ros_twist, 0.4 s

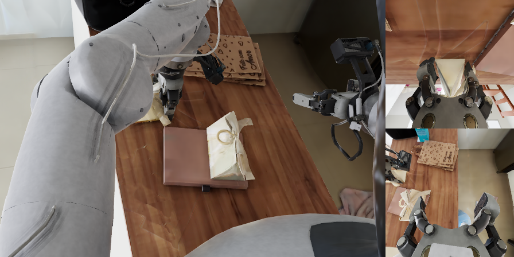R 457 -241 167, 79 13 -60, 16 -99 -1, 121. L 542 53 20, 0 0 -100, -99 -14 0, 66. Camera -1 194 704, 55 -23 -80, -14 -97 19

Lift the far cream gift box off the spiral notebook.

right_twist: {linear: {x: 0.000, y: 0.000, z: 0.000}, angular: {x: 0.00, y: 0.00, z: 0.00}}
right_gripper: {position: 0.121}
left_twist: {linear: {x: 0.000, y: 0.001, z: -0.023}, angular: {x: 0.00, y: 0.00, z: 0.00}}
left_gripper: {position: 0.060}
